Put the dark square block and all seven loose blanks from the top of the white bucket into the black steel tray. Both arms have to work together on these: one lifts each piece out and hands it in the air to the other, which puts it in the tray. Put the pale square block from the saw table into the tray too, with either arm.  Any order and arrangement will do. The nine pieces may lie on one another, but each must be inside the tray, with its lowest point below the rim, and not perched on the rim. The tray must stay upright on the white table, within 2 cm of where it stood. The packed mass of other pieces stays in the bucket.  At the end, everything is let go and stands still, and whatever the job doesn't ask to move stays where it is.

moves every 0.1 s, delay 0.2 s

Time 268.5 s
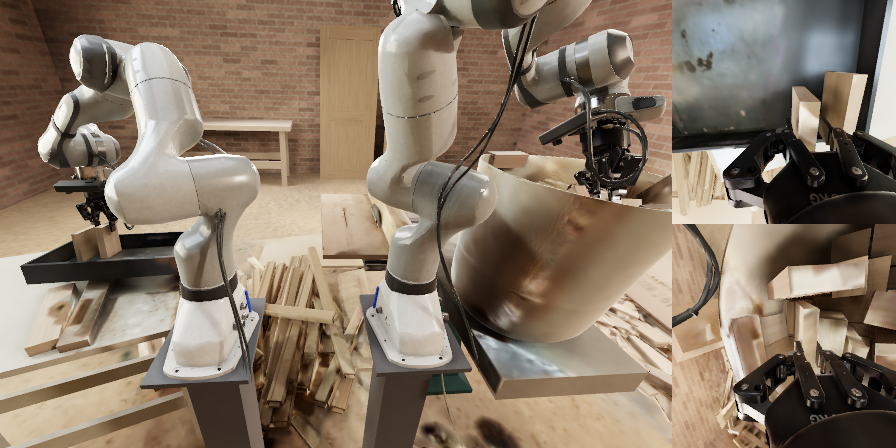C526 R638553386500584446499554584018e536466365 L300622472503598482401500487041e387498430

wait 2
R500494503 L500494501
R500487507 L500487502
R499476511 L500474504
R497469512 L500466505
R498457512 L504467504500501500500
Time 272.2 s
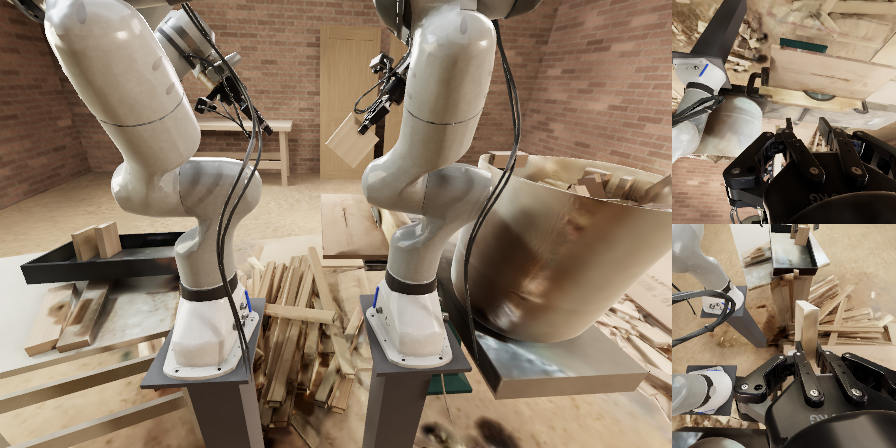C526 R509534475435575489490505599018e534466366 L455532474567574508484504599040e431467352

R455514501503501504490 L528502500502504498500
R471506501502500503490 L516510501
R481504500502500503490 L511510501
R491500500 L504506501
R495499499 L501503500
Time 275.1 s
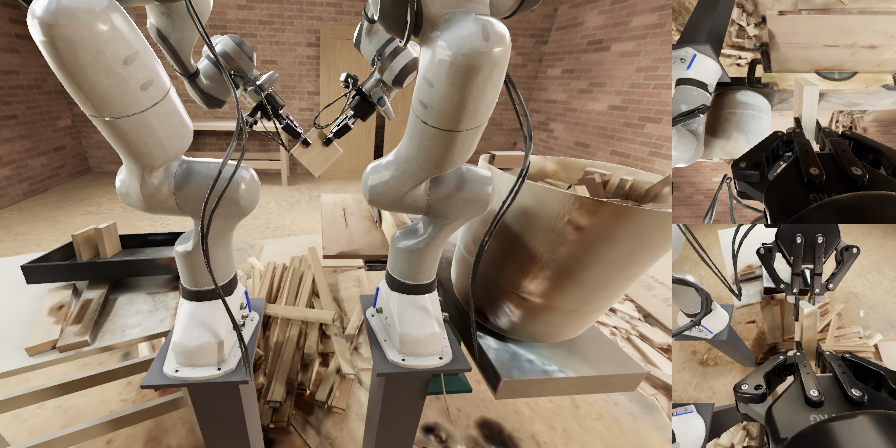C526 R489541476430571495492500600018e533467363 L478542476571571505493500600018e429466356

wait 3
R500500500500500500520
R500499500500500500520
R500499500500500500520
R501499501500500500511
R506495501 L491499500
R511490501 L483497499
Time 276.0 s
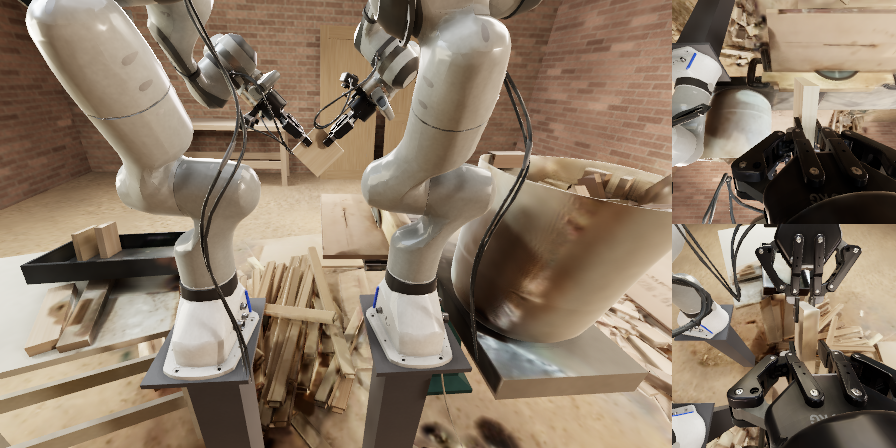C526 R489541476430571495492500600037e533467363 L478542476570571505493500600018e429466356

R524479501500499499500 L462495497498498501490
R533472501500498499500 L447495497496496503490
R546474500500491498507 L435504498490490506490
R554482499500485497507 L434512499486484509490
R563490502500480495505 L433520501484482511490
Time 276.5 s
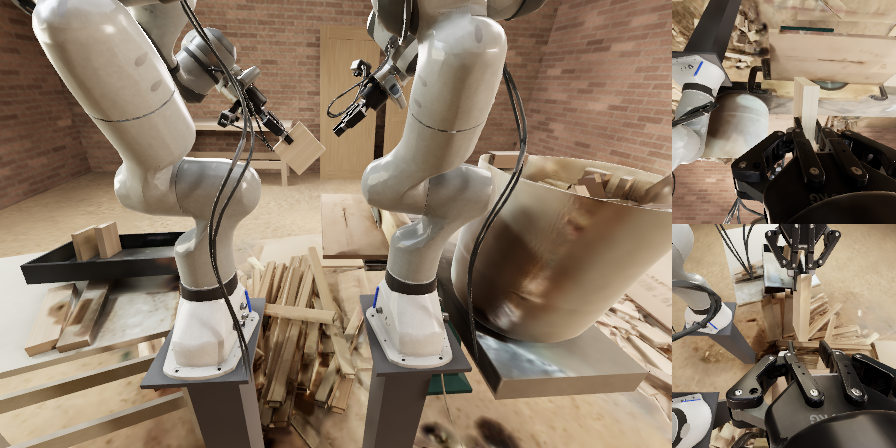C526 R502531476431572492487498599040e535466366 L457541475567574506484506598018e429466356

R566491501501478495500 L433520501484481512490
R567490498501477494500 L433520501483481512490
R567490499501477494500 L433520501483481511490
R567491497500477494500 L433520501484481510490
R567492495500477495500 L432520502485481511490
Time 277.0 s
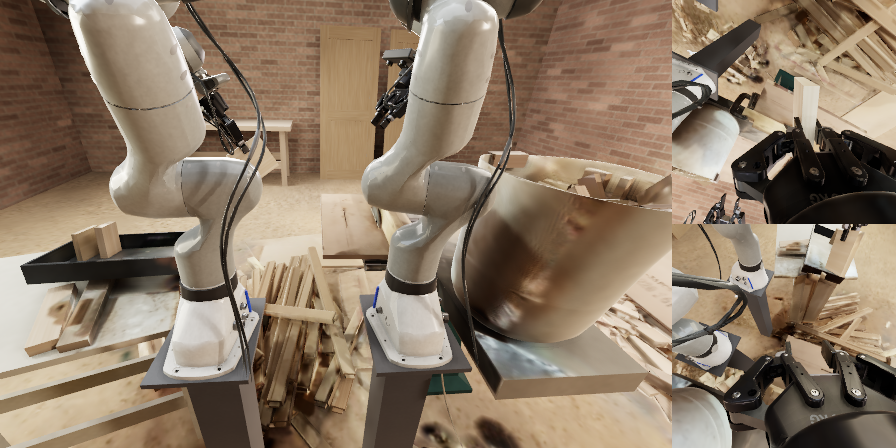C526 R535526476445578469450499586045e543463383 L422552476549587504447527580018e430464365

R566493488499476496500 L433519502487482511490
R566493483499476497500 L433519502487483511490
R562495475498476498500 L432521501488483510490
R560496470497476499500 L432520502489483510490
R555498462495477500500 L432520502491483510490
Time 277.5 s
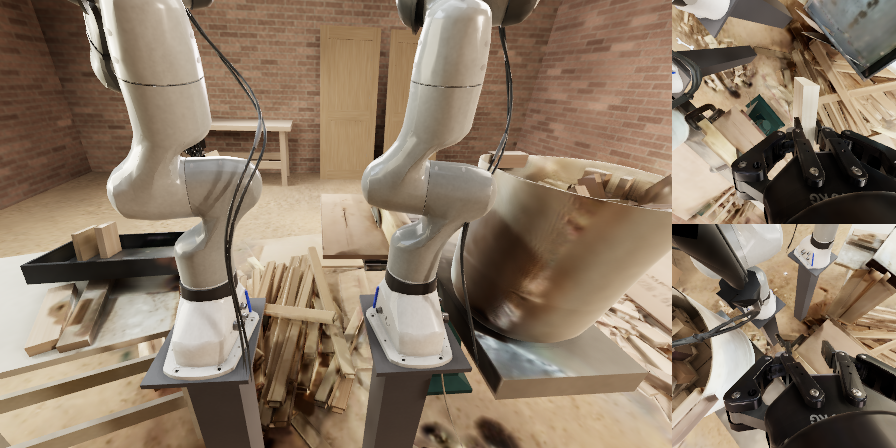C526 R568523469468580450418503557045e548463395 L386562476532595495418530549018e425463381

R552499459494478501500 L432519501492484510490
R547502452493479502500 L432520502493485510490
R544503447493479502500 L433520502493485510490
R540504444493480502500 L432520502494485510490
R540504445493480502500 L432520502494485510490
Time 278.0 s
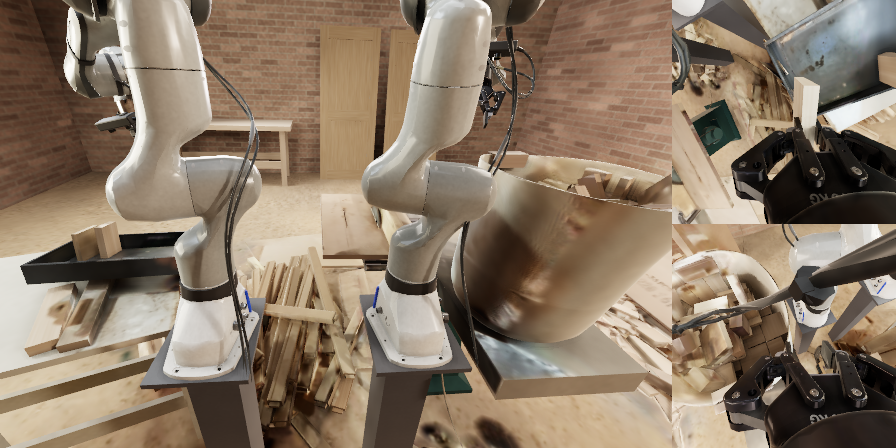C526 R594523446489573432402504520045e548463391 L351573476517598489403518517018e415467399

R536507447493482502500 L433521502494485510490
R534510450494484502500 L435522502494486510490
R525516456496489501500 L451529499496490507490
R519519460497493501500 L467537495497493504490
R511522466499496500500 L486542493499497502490
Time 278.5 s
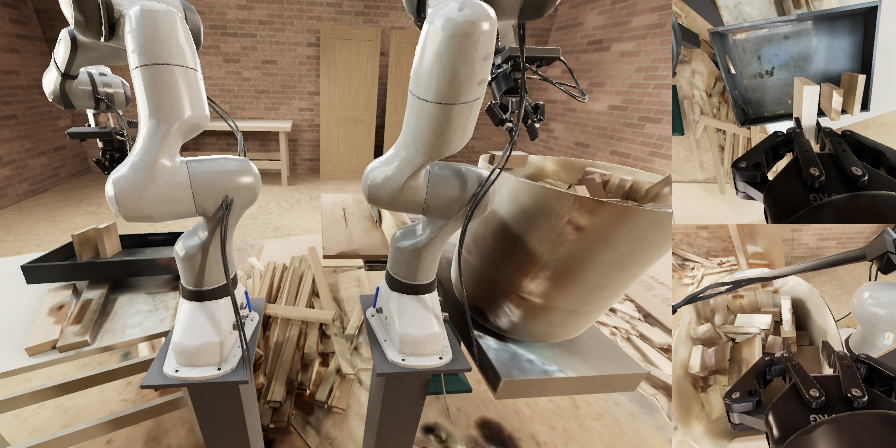C526 R611527420508565424400501490045e545464376 L319585477504598482400502490018e404476415

R507523470 L495541494
R504518479 L502529495
R503511486 L500518496
R503504496 L499506499
R502501498 L499503499
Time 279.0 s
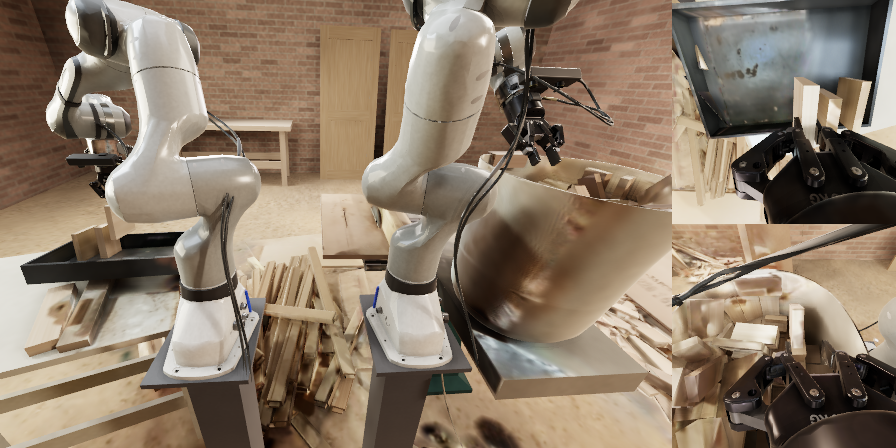C526 R614536407510564424401500487045e543466365 L315602474502598482401500487018e399482421

L500501500
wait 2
R502505493 L500506499
R502510487 L499511498
R504518478 L499521497499500500490
R504522473 L499527496
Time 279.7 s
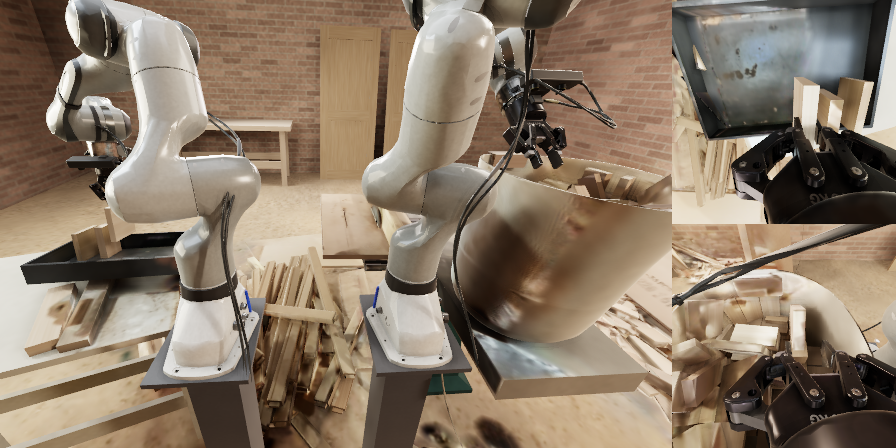C526 R614538404510564424401500487045e542467363 L315604473503598482401500488018e398483422

R505524471 L500529496
R505524472 L500527495
R504520478 L500519496
R503517481 L500513497
R503511488 L500509499
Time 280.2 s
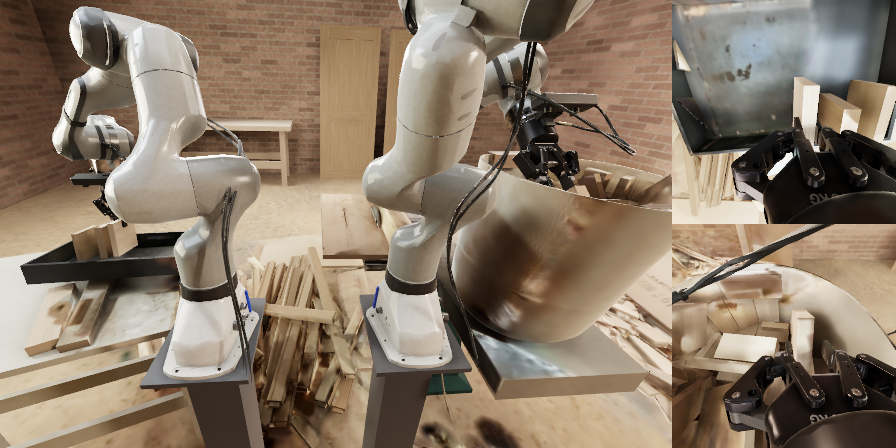C526 R616549391510564424401500487045e539470355 L315618470503598481401500487018e395487425

R502507491 L501508499
R502503496501499500460 L500505499500500500516
R501502498501499500460 L500503500500500500516
R501501498501500500460 L500503500500500500516
R500501499500500500468 L500502500500500500509
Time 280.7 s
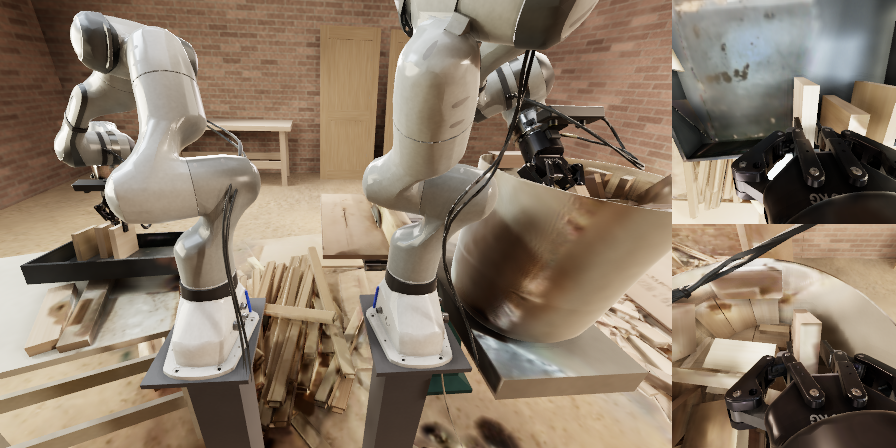C526 R617553387511565425401501487033e538471352 L315620470503598481401500488026e395488426

R501500500500500500476
R501500500500500500476
R501500500500500500476
hold
R500494502 L500495501
R500487505 L500489502
R499475508 L500475504
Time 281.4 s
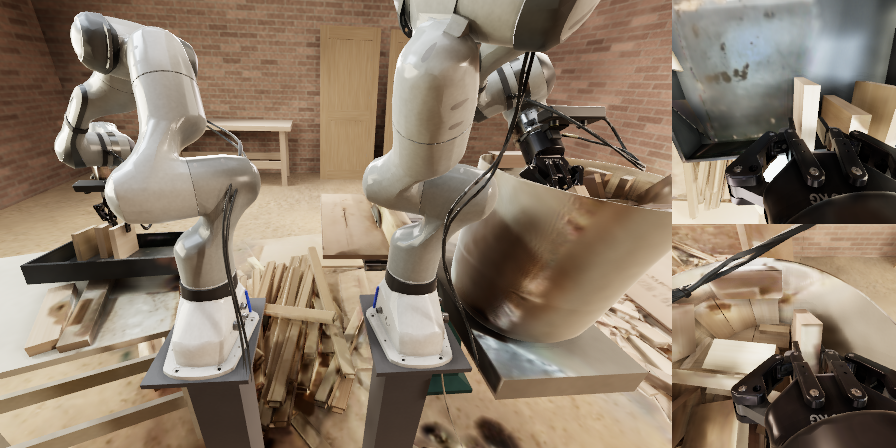C526 R617552387511565425401501487024e537471352 L315620470502598481401500488034e395487426

R496470509 L500465505
R496458509 L503464505500501499500
R496450508 L507469504
R496439511 L525473502503506497510
R494436513500502501490 L541471501506511495510
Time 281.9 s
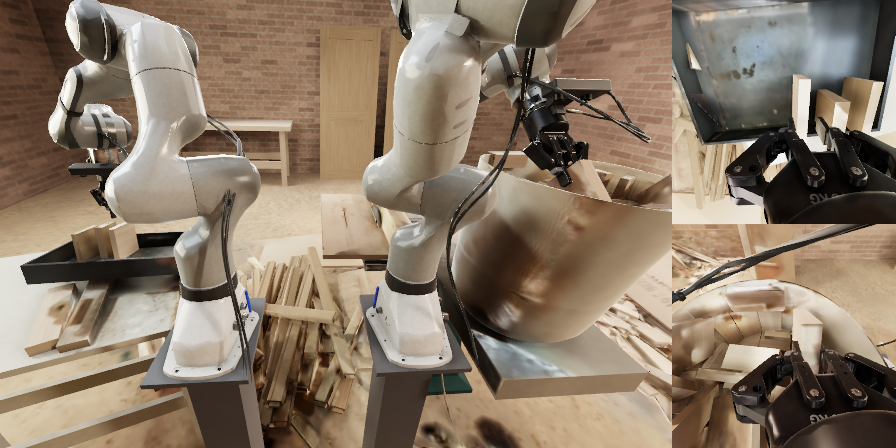C526 R617538390511565425401501486024e537471353 L316607473503598482401501488034e398482421

R488447527501507500490 L554470498508514493508
R483461540503511500490 L554472497509515493500
R477480555505516499490 L556475499509515493500
R473490561506520498490 L557474499509515493500
R471495563507521499490 L556473499509515493500
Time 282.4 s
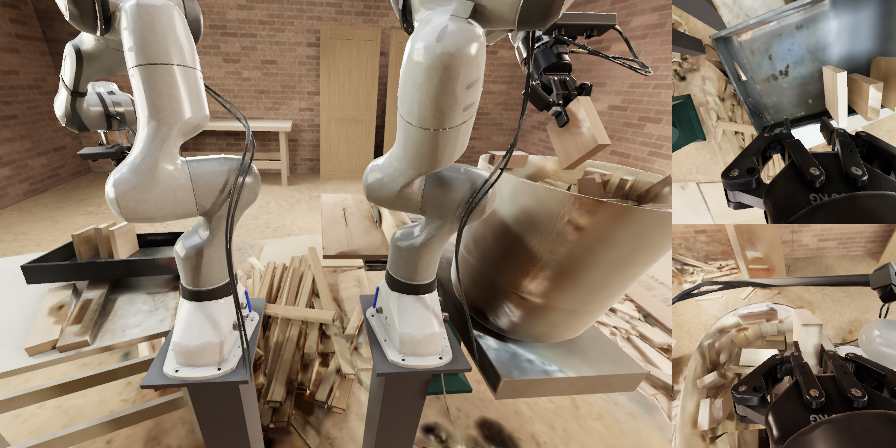C526 R612513404504568426400503498024e539467363 L338592474511599492401511512045e409471407

R472495563506520499490 L556473498509514493500
R470495562507520499490 L556474499509514493500
R468495562507520499490 L557474499508515492500
R463498558506521499490 L556473499508515492500
R459500555505521500490 L555473499509515493500
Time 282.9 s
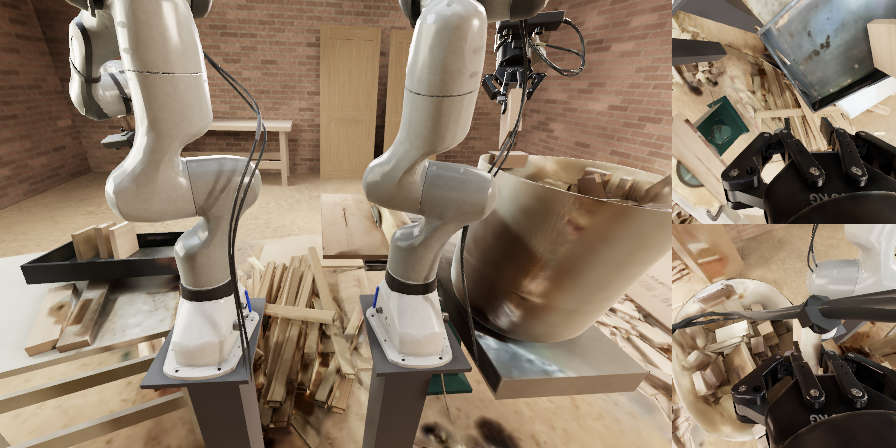C526 R598511436482577438406505534024e546463385 L368578474523597504411519541045e422464387

R451505549504521500490 L556473498509515493500
R447507545503521500490 L556474498508514492500
R441511536502520501490 L555473500508515492500
R439513531502519502490 L555473500509515493500
R436516523502518503490 L556473498509515493500
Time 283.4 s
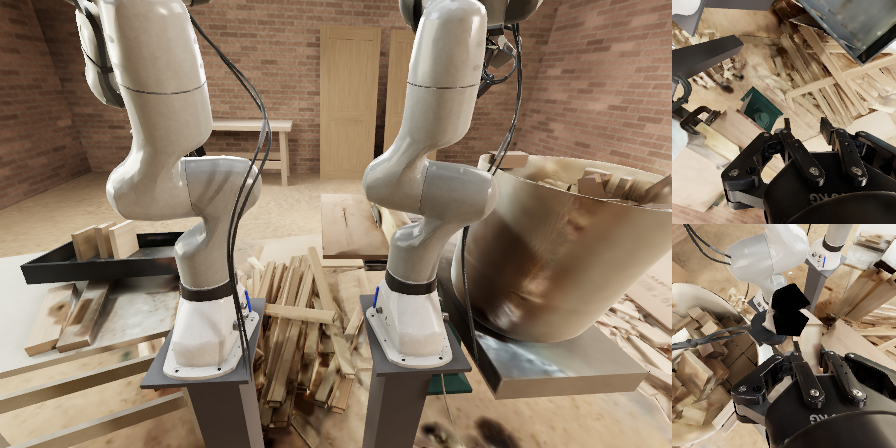C526 R575514463462581455426503568024e547463393 L396563475537592511429521567045e430463370

R434517518501517503490 L556474497509514492500
R433519511500516503490 L556474499508515492500
R433520508499515504490 L555474499508515493500
R433520504499514504490 L555473499508515493500
R434521503499514505490 L555472499509515492500
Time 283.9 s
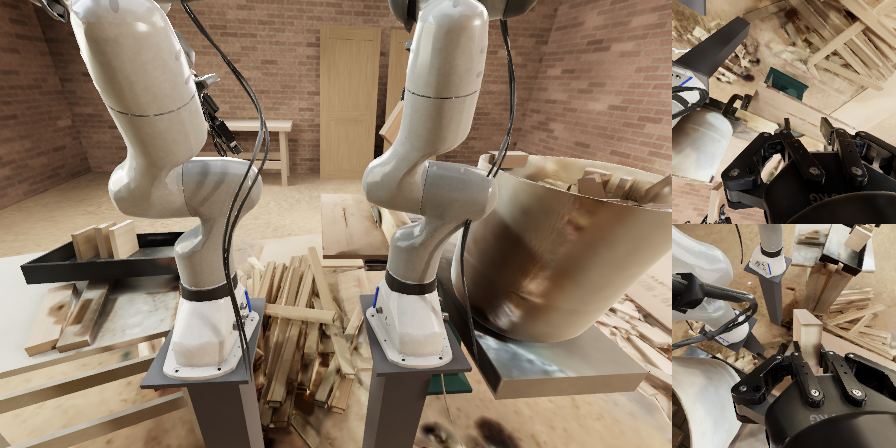C526 R540524474446579472453500588024e541463382 L429547475554584512456515589045e432466356

R433521502499514504490 L555473499508515492500
R433521502499514504490 L555473499508515493500
R435520502499514504490 L551476499507513493500
R436520502499513505490 L546479499507511494500
R447516501500511504490 L536491500505508496500
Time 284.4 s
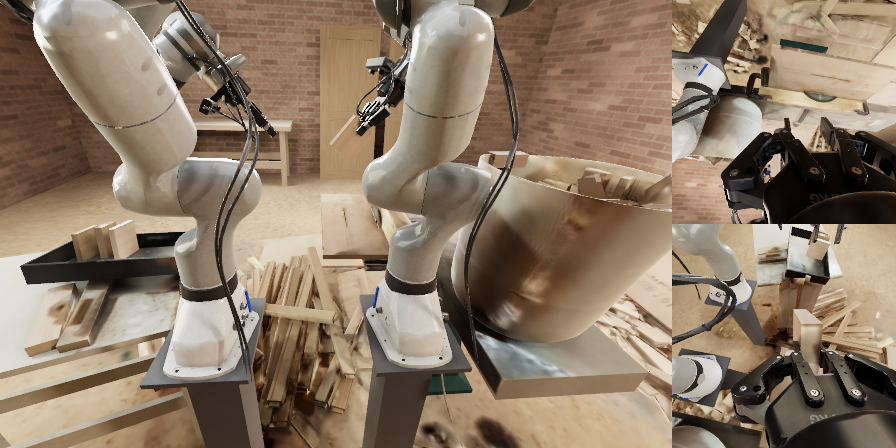C526 R506535475435574485477500597024e534465370 L457533475567574508483505598045e429467352

R456513501500509503490 L529500501503505497500
R471506501499506502490 L517508501
R481504500499504502490 L510509501
R492500501 L504504500
R496499499 L503501500
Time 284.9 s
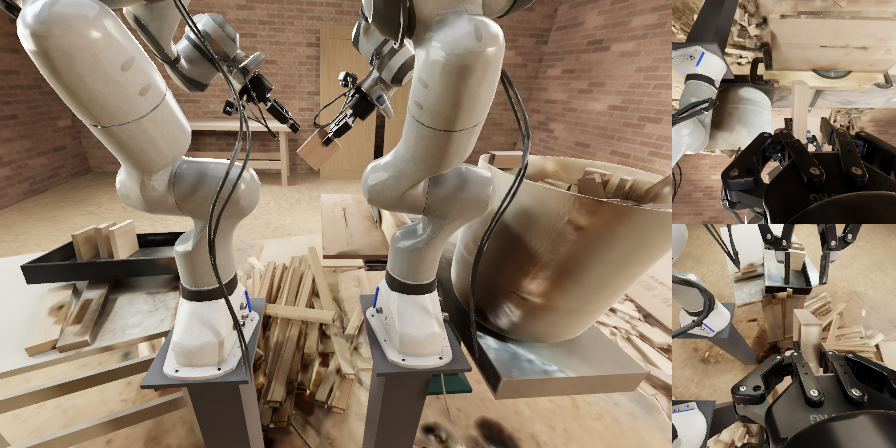C526 R488541476430572494491500600024e531467363 L470533475570571506492500600045e427467352

R497498498
R497498498
R497499498
R497499498
R498499499
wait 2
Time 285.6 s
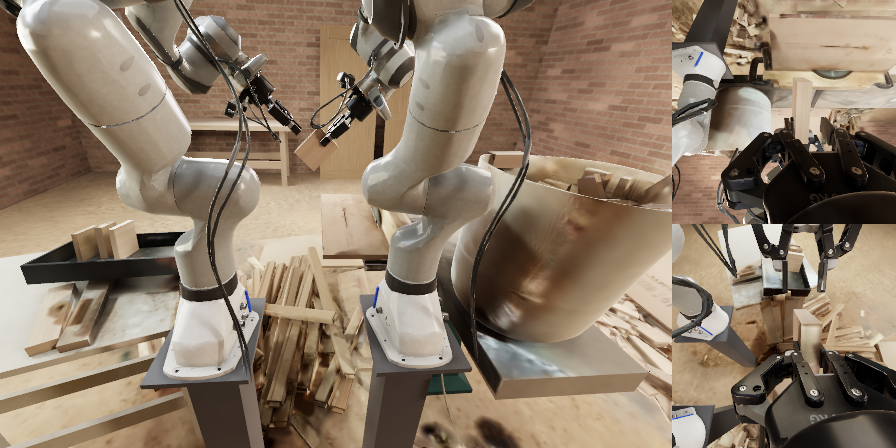C526 R487541476430571494492500600024e531468363 L471533475571571506492500600045e427467353

hold
L504504501
L508508502
L515515503
L519519504
L517517503
L512512502
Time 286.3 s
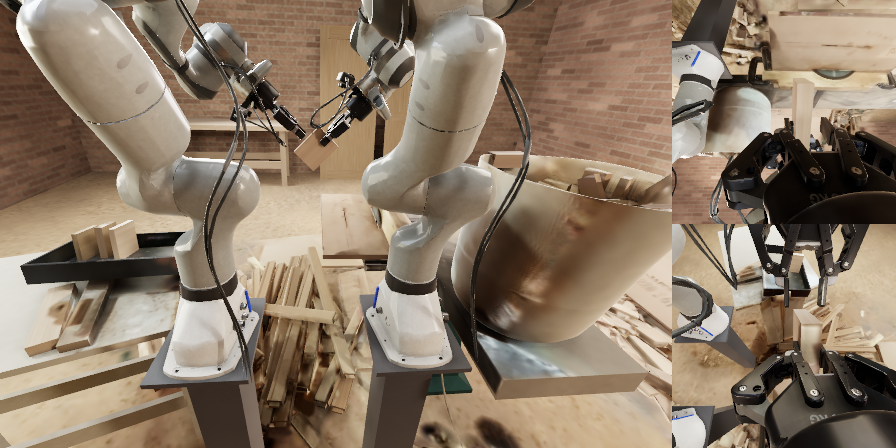C526 R487541476430571494492500600024e531468363 L476538476571571506492500600045e427467354

L507506500
L506505500
L504504500500500500460
L502503501500500500460
L501501500500500500460
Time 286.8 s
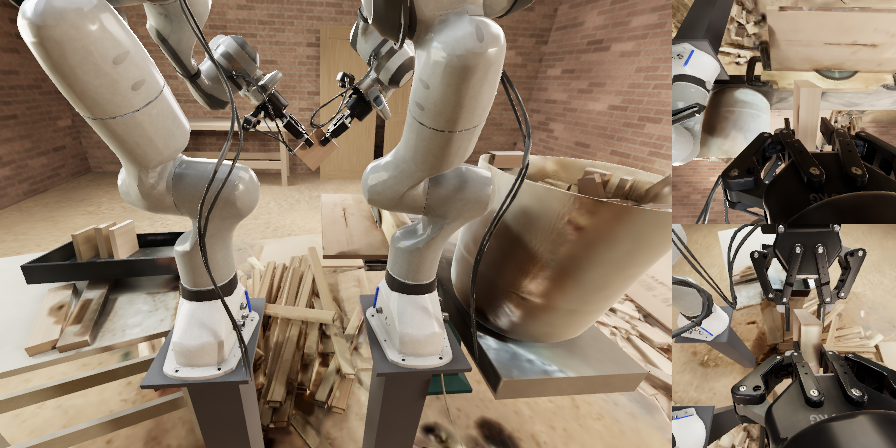C526 R487541476430571494492500600024e531468363 L480543476571571506492500600042e427466356

L500500500500500500468
L500500500500500500476
L500500500500500500476
L500500500500500500476
hold
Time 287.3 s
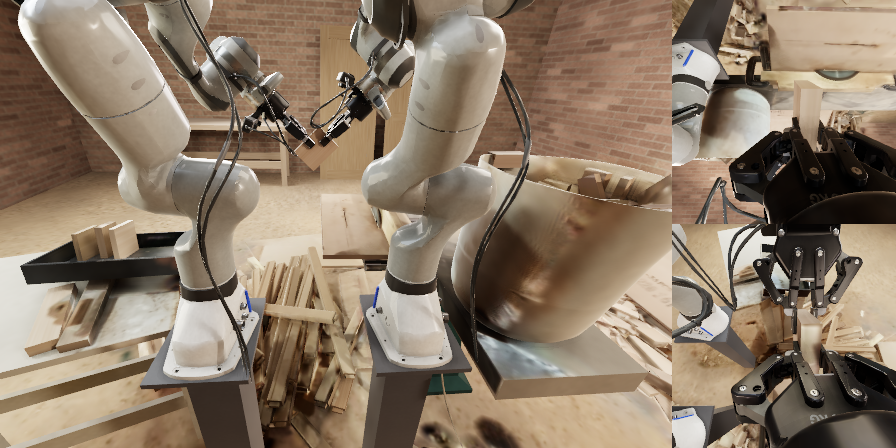C526 R487541476430571494492500600024e531468363 L480543476571570506492500600024e427466357

R500499500500500500520
R501499500500500500520
R501499500500500500520
R501500500500500500512
R506496500 L493498500
R511490501 L486496499
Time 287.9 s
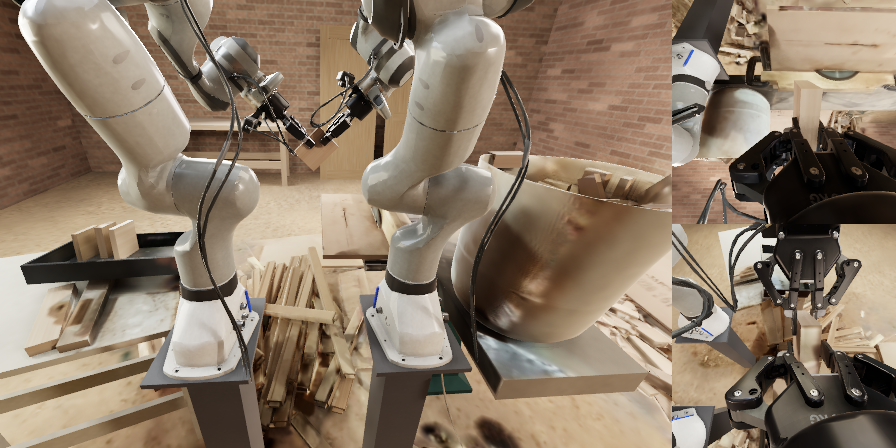C526 R487541476430571494492500600044e531468363 L480543476571570506492500600024e427466356

R526479501501500499500 L465494496498498501490
R535471501 L450493493497497502490
R549475498501498496489 L438500489493492505490
R557483497501496493489 L437509488489488507490
R564491496502494491492 L436517487487485509490
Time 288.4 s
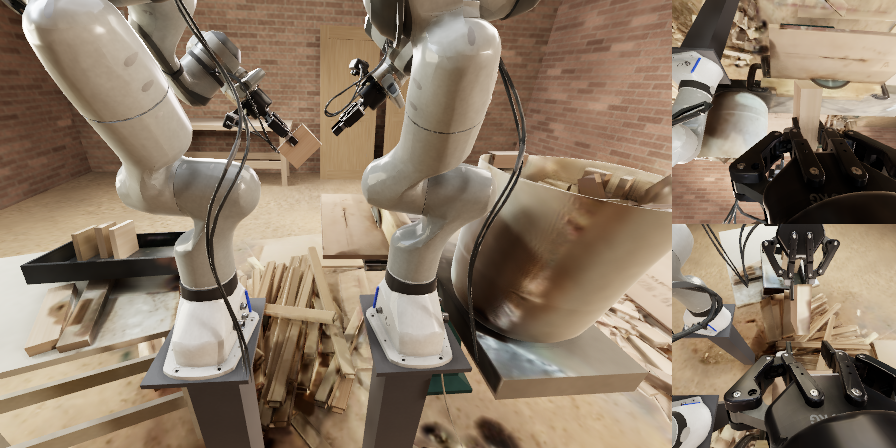C526 R501530477431572495491499600041e532467363 L461542475568573507484505599024e428467354

R567492496503494491500 L436518487486484509490
R568493495503494490500 L436518487486484510490
R567493495503494490500 L436518488486484510490
R566493495503494490500 L435518489486484509490
R567493494503495491500 L436518488486484509490
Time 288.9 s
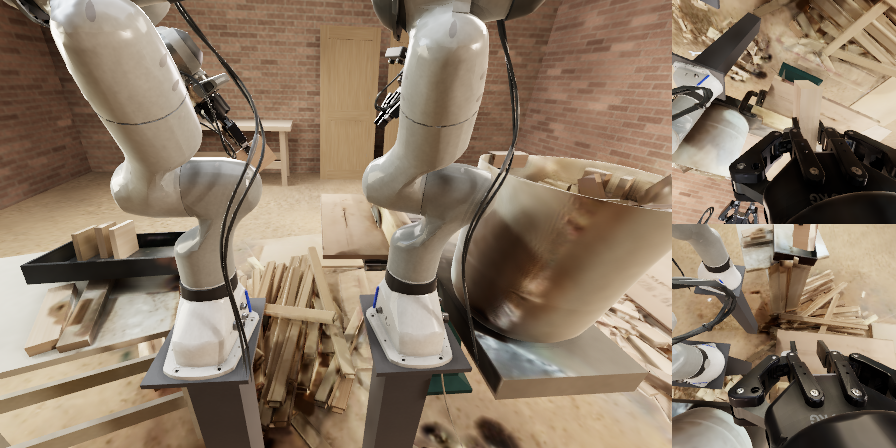C526 R535526475445583493481495598033e535466367 L427551468553585506453523586024e430466355

R568494490502495491500 L436518488487484509490
R567494487502494491500 L436517489487485509490
R565496484502494491500 L435518489488485509490
R564497481502495491500 L435518489489485509490
R563497475502495491500 L436518489491485509490
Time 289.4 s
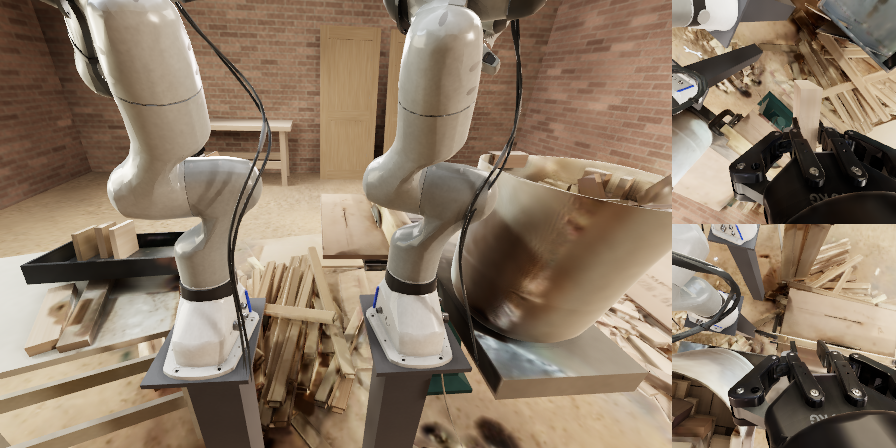C526 R570524470460592493471494595033e538465371 L393561462538592499427531561024e429464366

R562497473502495491500 L435517488491486509490
R561499470501495492500 L435518489491486508490
R560501469501495492500 L436518490492486508490
R558502467501495492500 L435518489493487509490
R557501464502495492500 L435517488494487509490
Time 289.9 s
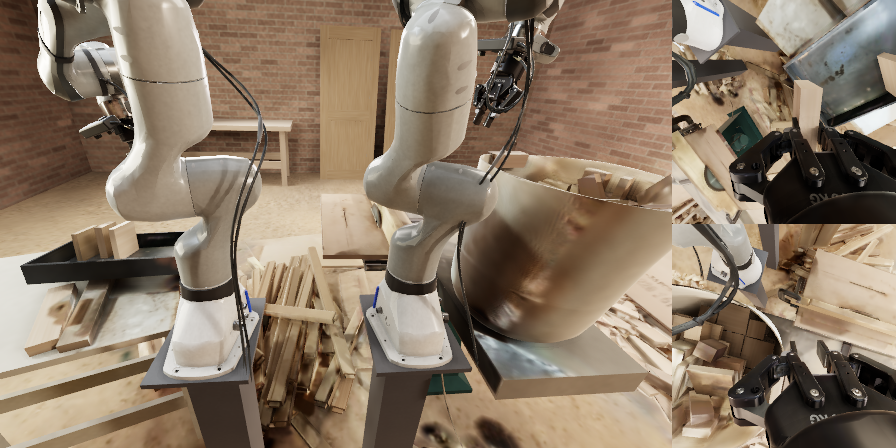C526 R603523455475597493462496592033e540464371 L360571456525596493409526533024e422463381

R555501461501495493500 L435517489494487508490
R554502459501495493500 L435518490495487508490
R553503459501495493500 L434517490495488509490
R553503459501495493500 L436517489495488509490
R553503458500495493500 L436517488494487508490
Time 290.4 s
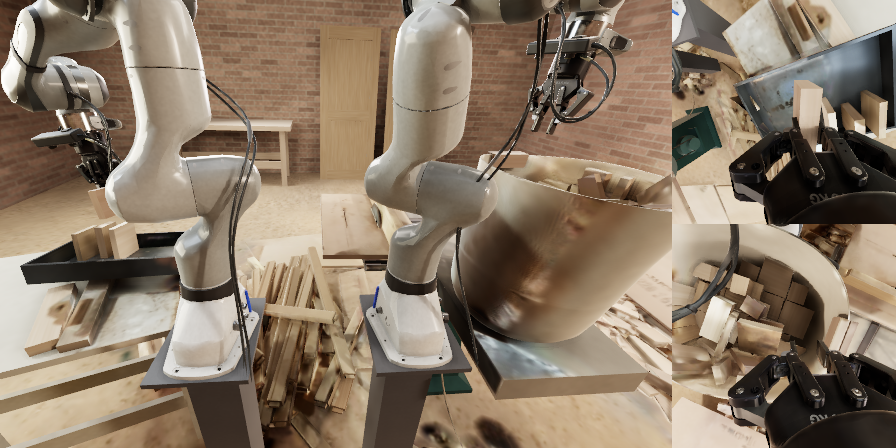C526 R632524435489599494454500589033e542464370 L326581450512599488401514508024e410468398

R554503460500495493500 L435518489495487508490
R550504463500496493500 L448523492496490506490
R546505465501497494500 L461529491497493505490
R531511476501497496500 L482535492498496503490
R521516484500498497500 L492536493
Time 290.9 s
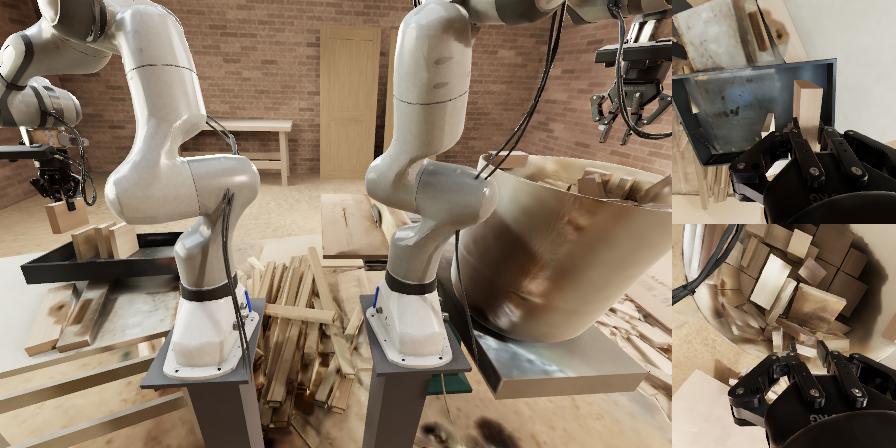C526 R656525416500600495448504585033e545464371 L299591445504598482401502489024e397477411

R509518495 L500526495
R504515498 L499515497
R501507500 L499503499
R501502500
hold
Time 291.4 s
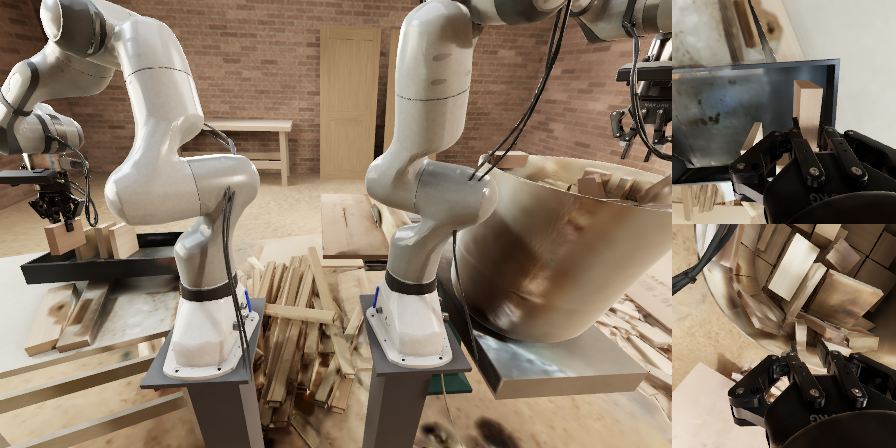C526 R663532410503600495446506584033e547464372 L296605442503598481401500487024e392483416

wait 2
R501505500 L500507498
R501511500 L500515496
R501521499 L500527494500499500490
R501527498 L500533495
R502524499 L500530496
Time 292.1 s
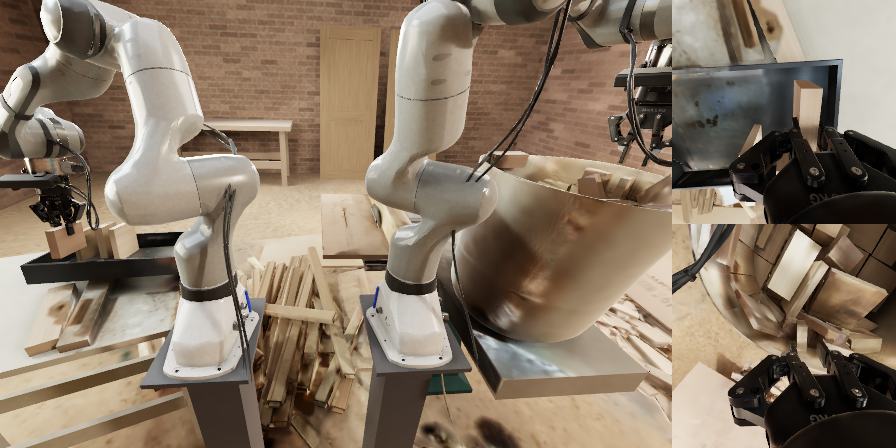C526 R663536410503600495446506584033e548464372 L296609441503598481401500486024e391484417

R502517500 L500523497
R502510500 L500514498
R501508499 L500510498
R501506499500500499468 L500506499501500500517
R501503499500500499468 L500503500501500500517
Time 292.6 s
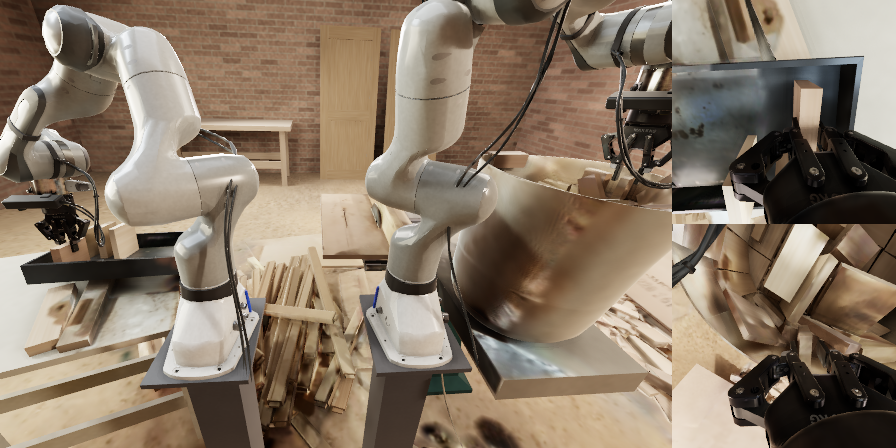C526 R663545410503600495446506584033e548464372 L296622438503598481401500486024e387489420

R500501499500500500471 L501501500500500500517
R500500499500500500481 L501500501500500500509
R500500500500500500484
R500500500500500500484
R500500500500500500484
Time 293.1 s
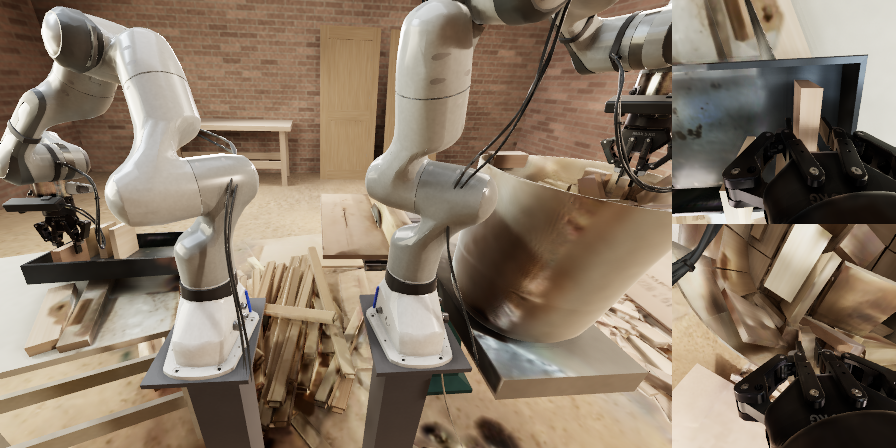C526 R663546410504600495446506584017e548464372 L296623438503598482401500486040e387488419

hold
R500492500 L500493501
R500485501 L500485502
R498473501 L500471505
R498469502 L500462506
R496464503 L507460507500502499500
R494463505 L514463507501503498500
R478470517500502504490 L535469508504508496500
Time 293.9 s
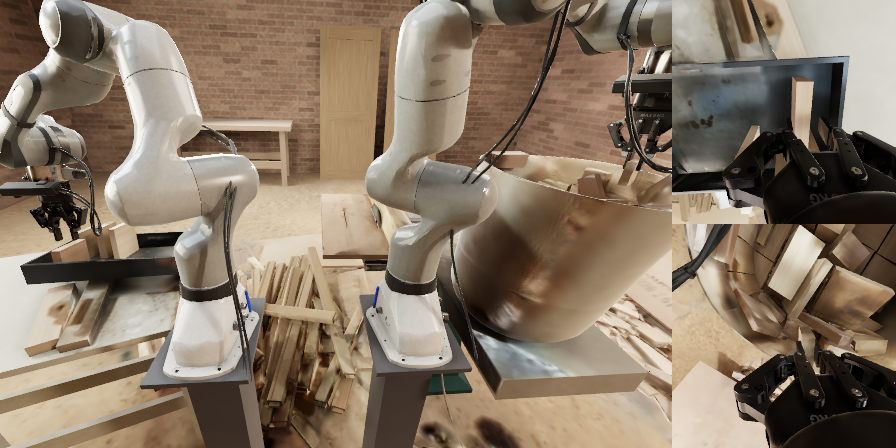C526 R663533410504600495446507584017e547464372 L297608442503598482401501487040e392482415

R464479528499504506490 L551471509506513495500
R451491540499505508490 L563473510508514494500
R447496542499505508490 L561474509509514494500
R445498542499505508490 L560476509509515493500
R446497542499505508490 L561475511509515493500
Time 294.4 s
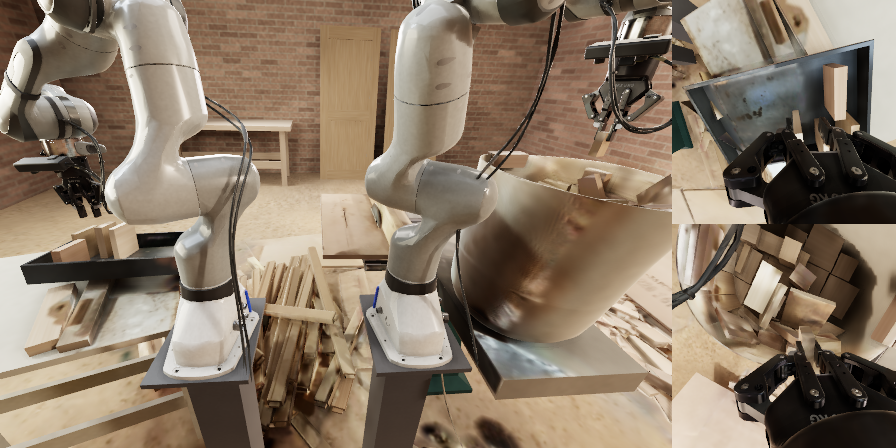C526 R647524423495600494450503587017e545464371 L318594447509599491401509506040e405471402

R445497543499506508490 L562474511508515493500
R445498542499506508490 L562474511508515493500
R444498542500505508490 L561475510509514493500
R443498541500505509490 L561475511509514493500
R442499537499506509490 L561475510509515493500
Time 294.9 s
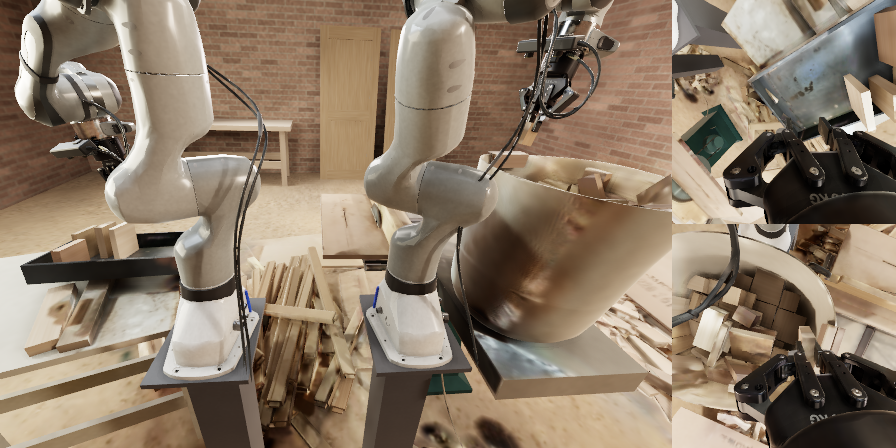C526 R615522447479597493459498591017e542464372 L354579454521598504409519538040e421463381

R441501535498506508490 L562475511508515492500
R438503533498505508490 L562474511508514492500
R437503530499505508490 L561474511508514493500
R436504525499505509490 L561474511509515493500
R436505523499505508490 L561475511509515493500
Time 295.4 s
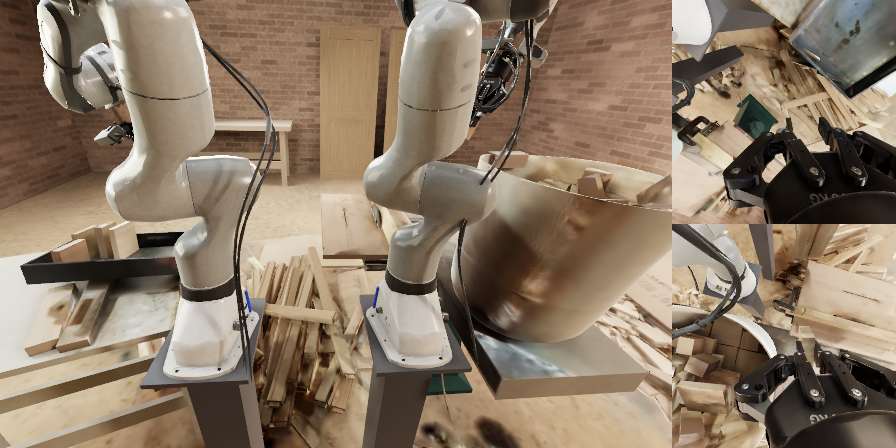C526 R583523465463593493469495595017e541464372 L386565460536593511426521564040e431464363

R434509519498505508490 L560475511509514493500
R432510517498505508490 L561474511508514493500
R432511512498505508490 L561474510508515493500
R433511510499505508490 L561474511508515493500
R432513506498505507490 L561474512509514492500
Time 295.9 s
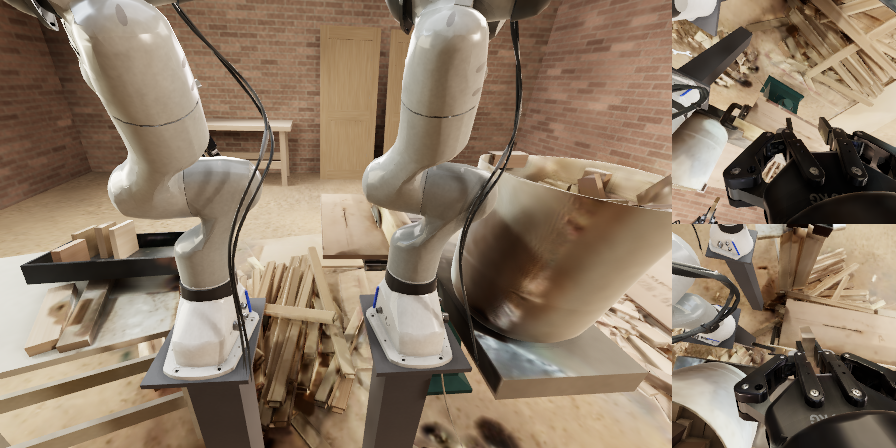C526 R548527474450586492478496597017e538465369 L418552465550585513450517585040e432468351

R431513504498505507490 L561474511508514492500
R431514503498504507490 L560474511508515493500
R432514503498505508490 L560473511508515493500
R434514502498505508490 L558475512508514493500
R434513502498504507490 L554478512508513493500
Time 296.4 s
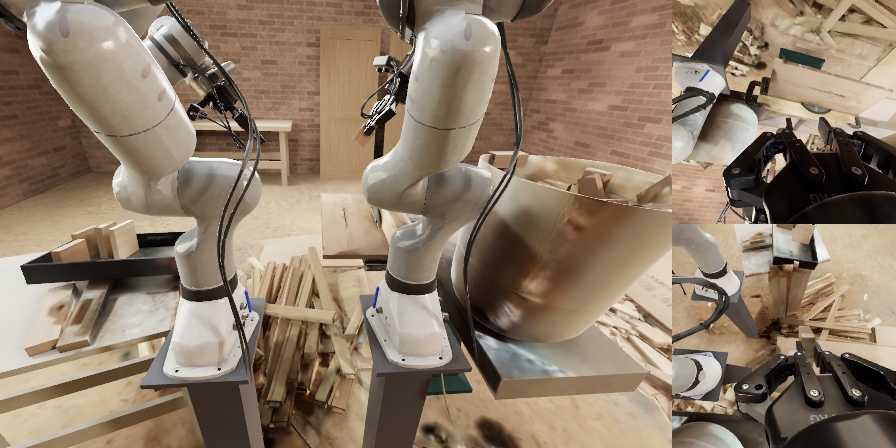C526 R513534475438578493485498599017e535467363 L450538471564576509477508597040e427469348

R444510502498504506490 L544489510505509495500
R454509503499504505490 L535498507503506497500
R472506503499502504490 L520506504502503499500
R481504502 L513508503
R492500502 L504506501
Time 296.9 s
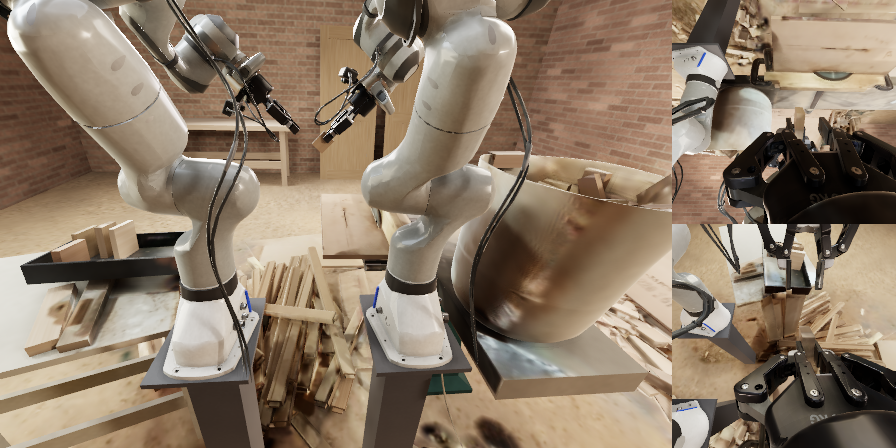C526 R486539475431572494491500600017e535467362 L471533475570571505492500600040e424467352

R497499501 L502502501
hold
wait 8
L504504501
L508508502501500499500
L515516504502500499500
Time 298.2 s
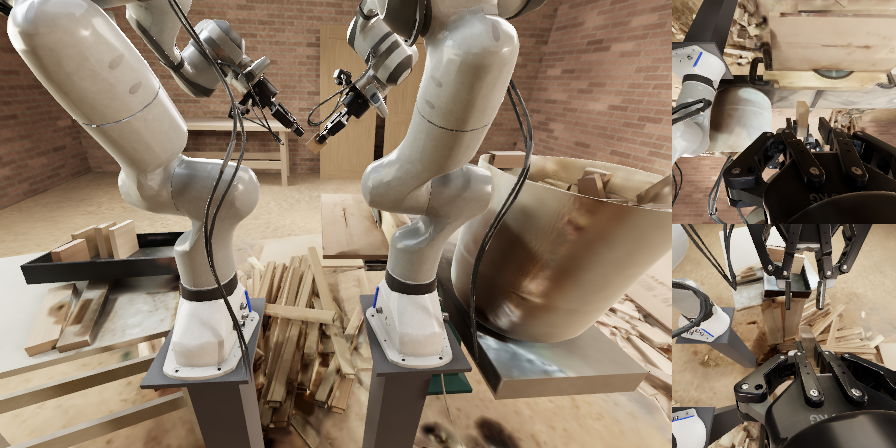C526 R484540476430571494491500600017e535467362 L473535475571571505492500600040e424467354

L518520504
L517518503
L512512502
L507507501
L506506500
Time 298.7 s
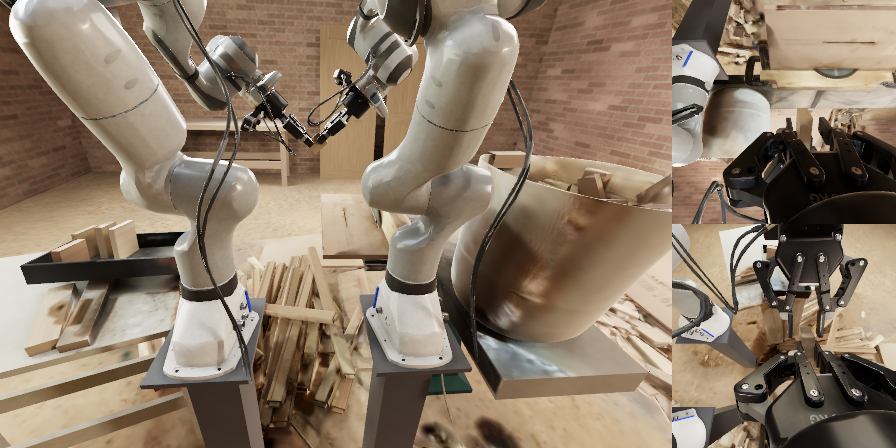C526 R484540476430571494491500600017e535467362 L481543477571570506492499600040e424466357

L504504500501500500460
L502502500501500500460
L500501500500500500463
L500500499500500500473
L500500500500500500483
